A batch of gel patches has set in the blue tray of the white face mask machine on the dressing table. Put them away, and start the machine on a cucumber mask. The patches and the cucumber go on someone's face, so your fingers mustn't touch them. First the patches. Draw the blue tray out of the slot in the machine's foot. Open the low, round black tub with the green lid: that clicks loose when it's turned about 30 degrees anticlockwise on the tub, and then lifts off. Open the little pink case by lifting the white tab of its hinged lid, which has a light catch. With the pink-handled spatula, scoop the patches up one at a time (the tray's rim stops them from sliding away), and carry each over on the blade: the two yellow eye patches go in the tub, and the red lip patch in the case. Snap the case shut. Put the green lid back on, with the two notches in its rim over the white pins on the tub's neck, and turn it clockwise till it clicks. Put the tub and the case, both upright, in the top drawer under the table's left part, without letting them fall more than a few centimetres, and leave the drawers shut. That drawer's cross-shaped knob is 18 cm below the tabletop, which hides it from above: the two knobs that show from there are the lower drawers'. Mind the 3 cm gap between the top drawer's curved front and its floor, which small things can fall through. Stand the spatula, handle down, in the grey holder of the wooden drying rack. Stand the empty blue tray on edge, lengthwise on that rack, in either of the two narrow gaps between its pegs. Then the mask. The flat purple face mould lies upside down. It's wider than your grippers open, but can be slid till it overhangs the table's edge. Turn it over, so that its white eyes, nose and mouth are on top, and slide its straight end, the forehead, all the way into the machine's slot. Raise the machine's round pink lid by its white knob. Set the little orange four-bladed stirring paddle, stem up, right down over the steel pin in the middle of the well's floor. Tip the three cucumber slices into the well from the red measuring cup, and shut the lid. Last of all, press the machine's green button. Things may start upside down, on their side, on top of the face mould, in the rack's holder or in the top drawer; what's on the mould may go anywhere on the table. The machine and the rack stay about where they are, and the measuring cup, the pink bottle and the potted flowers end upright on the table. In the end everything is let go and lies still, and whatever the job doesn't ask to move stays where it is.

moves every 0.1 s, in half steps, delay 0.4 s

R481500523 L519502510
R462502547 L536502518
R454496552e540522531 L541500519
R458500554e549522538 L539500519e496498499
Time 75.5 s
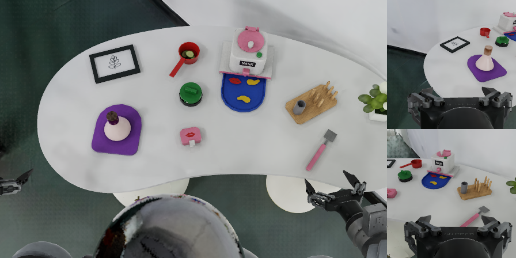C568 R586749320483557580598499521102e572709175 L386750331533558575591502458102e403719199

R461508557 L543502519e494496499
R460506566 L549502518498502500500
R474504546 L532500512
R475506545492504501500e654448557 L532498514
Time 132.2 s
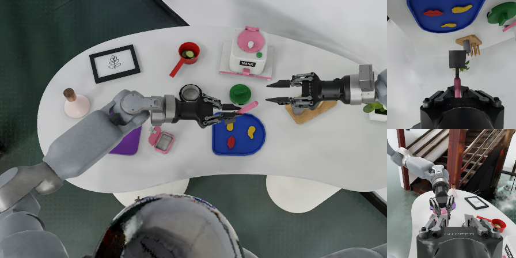C568 R550725367408535516514492599035e634670272 L538746363598520504498488599014e399721294

R574504525495516489500 L551528504496500515490
R573504523495516489500 L549528504496500515490
R573504523495514491500 L545530504496502515490
R575506523493514491500 L543532505496502517490e539478541
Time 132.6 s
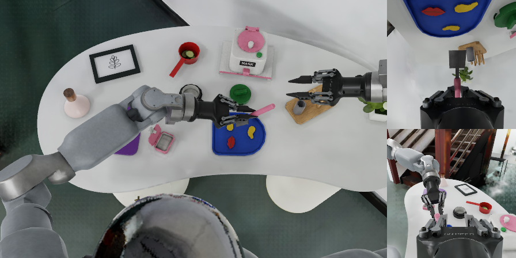C568 R565726371413543524524495597035e635669268 L548751363595530503500490600014e405719301

R576506525493516489500 L541536505496500517490e539474541
R572504525495516489500 L537538505496500517490
R569506521495514489500e500506500 L531540502496502517490
R565506518495514491500e498508500 L525536503496502515490
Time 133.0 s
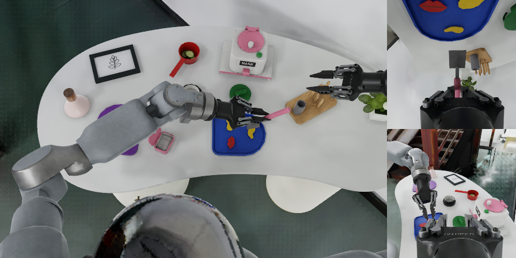C568 R579727375419550530533497594035e636668267 L558757363591540500502494600014e414719307

R544502515495510495500 L517524506497500510490
R534506510495508495500 L511522505497500508490e517480520
R530504510497506494500 L506520503499500508490e513478521
R528504511498506496500 L507518505499500508490
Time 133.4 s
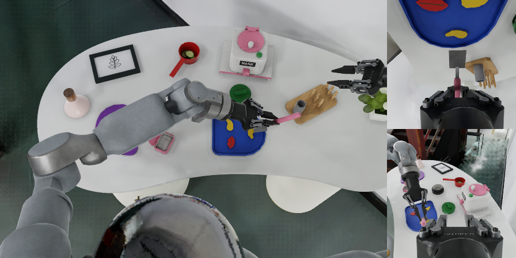C568 R594728380427558536543498590035e636667267 L565765364586551498504497600014e422715314

R521502509498506496500 L506514501
R517504506498504496500 L504510499499500504490
R513502504 L502510500
R512504502498502498500 L506506499500500502490
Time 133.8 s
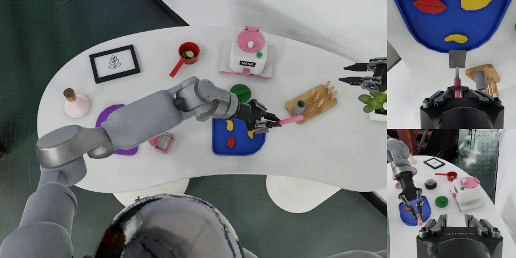C568 R601728382431561539548499588035e635667267 L567769364583556497504499600014e426712317

R510504503498504496500 L504506501500500502490e507488511
R511504505 L504506501499500504490e508486513
R511504505 L504506503
R508504501 L504502501
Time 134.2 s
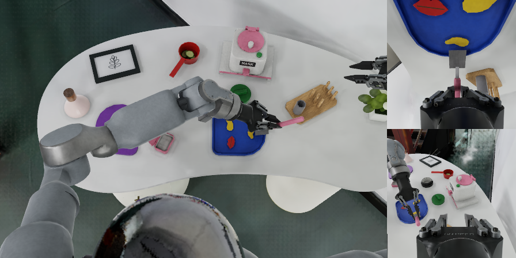C568 R605728383433563540550499586035e635667268 L568772364581558497504500600014e428712318

hold
R498504500
R498504500
R498504500
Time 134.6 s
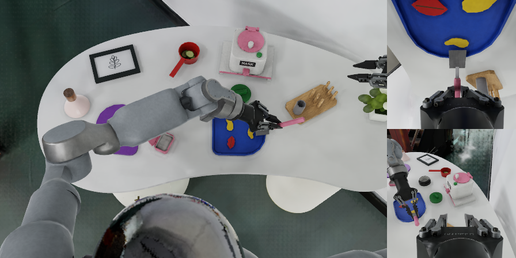C568 R607728384435564541552499585035e635667269 L569773364580560496504501600014e430710319

R498504498
R498504498
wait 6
L504504499
L506506499
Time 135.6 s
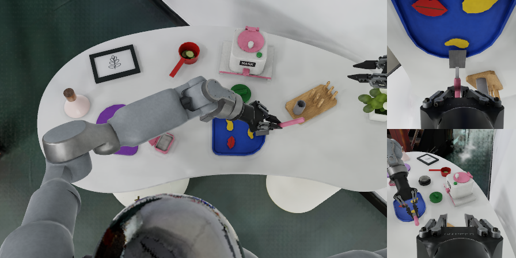C568 R607728384435564540552499586035e635667269 L569773364580560496504501600014e430710319

L504510499
L500512500
L498514500
L498512500
L500512498
L500512498
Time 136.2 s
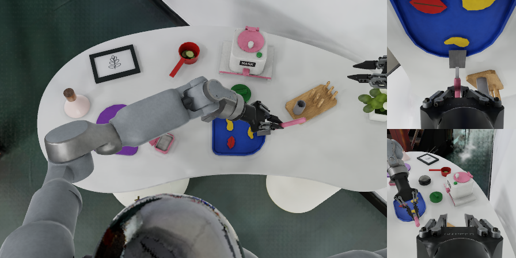C568 R607728384435564540552499586035e635667269 L570774364580560496504501600014e431710319

L500512498
L496514499
L500500500
L500500500500500500490
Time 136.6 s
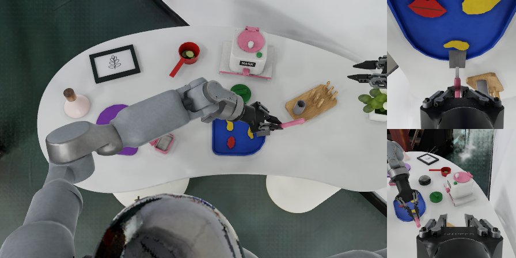C568 R607728384435564540552499586035e635667269 L570776364580560496504501600014e431711319

hold
hold
L484512500500500514490
L472522500501500526490
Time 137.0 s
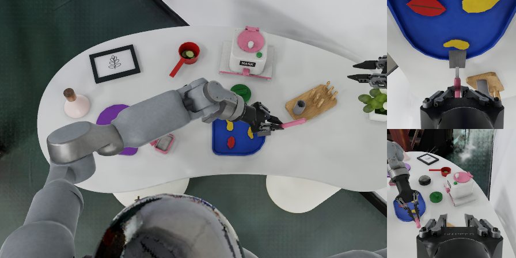C568 R607728384435564540552499586035e635667269 L570776364580559496504501600014e432711319

L468522502504500532490
L470520500504500530490
L468512498502500518490
L464504501501500508490e475476511
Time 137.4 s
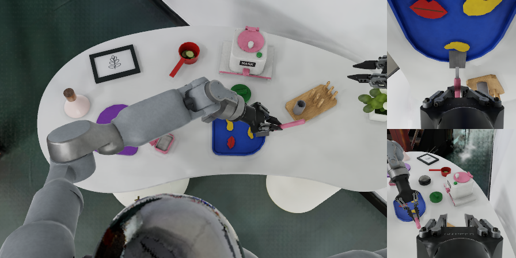C568 R607728384435564540552499586035e635667269 L569777364577564496504502600014e432710320

L454504504e463476509
L453498508
L456498502
L458498499
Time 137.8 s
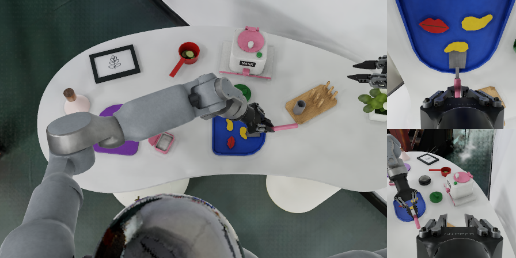C568 R607728384435564540552499586035e635667269 L563780364566575497503501600014e432705323

L458498499
L456498500
L458498499
L462498499
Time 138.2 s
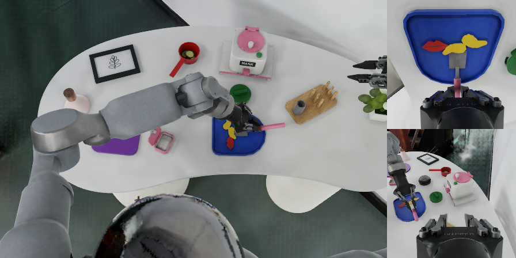C568 R607728384435564540552499586035e635667269 L553781365565576497503501600014e424702323

L468500498e472482500
L472500500e476482501
L472498504
L474498503
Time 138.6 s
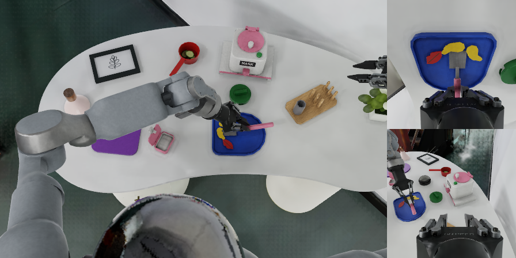C568 R607728384435564540552499586035e635667269 L545780365565576497503501600014e417701322

L484498500
L494498499
hold
L498488500
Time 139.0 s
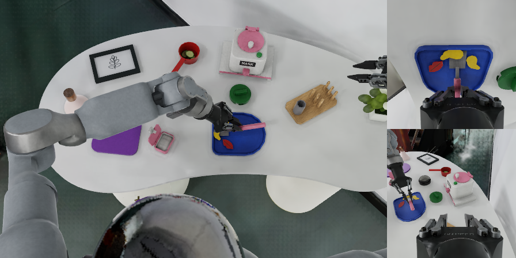C568 R607728384435564540552499586035e635667269 L539781365565576497503501600014e412699321

L498476502
L500476502501500510490
L502484502501500520490
L508486499501502526490
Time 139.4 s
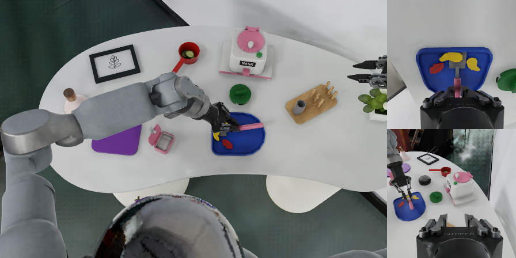C568 R607728384435564540552499586035e635667269 L538780365565576497503501600014e411698321

L506492497502502530490e554444542
L502494502503500520490e534456528
L499498506503500508490
L494506503
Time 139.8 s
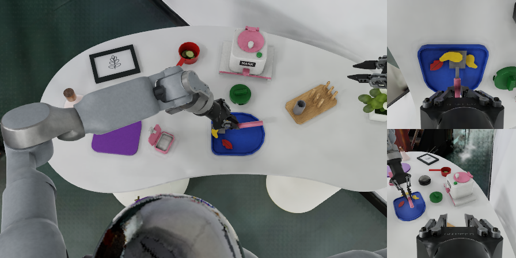C568 R607728384435564540552499586035e635667269 L537777365557582497503502600014e413694324

L496502502
hold
hold
L492490529
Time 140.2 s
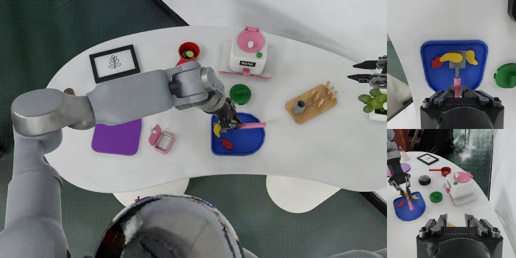C568 R607728384435564540552499586035e635667269 L538776365547588498503501600014e419688329

L485478556
L488482552
L490488552e514464514
L491490556e524460517
L489486560
L487492560
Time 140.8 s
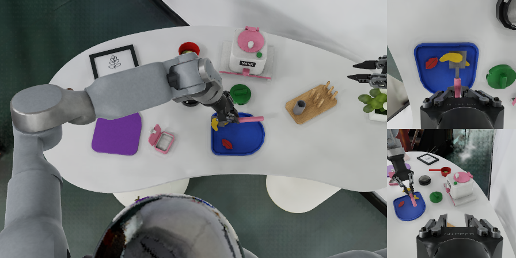C568 R607728384435564540552499586035e635667269 L536774371547588498503501600014e420685330

L487498560
L487496558
L478500561
L476506562
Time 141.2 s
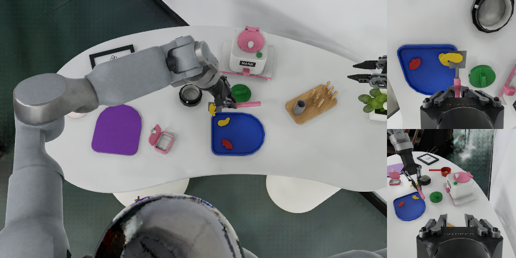C568 R607728384435564540552499586035e635667269 L535772380547588498503501600014e424679332

L478504553
L461508545
L450518535
L459512525500500488490
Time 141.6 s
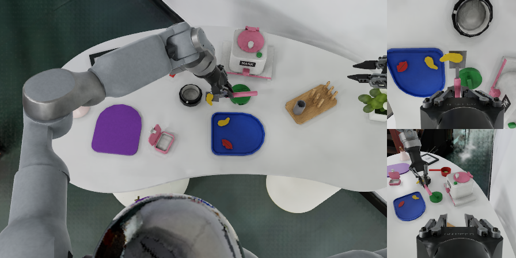C568 R607728384435564540552499586035e635667269 L532772390547588497504502600014e428678333

L473502513499498478490
L486496502498498470490
L496490499500500466490
L492490497498500466490
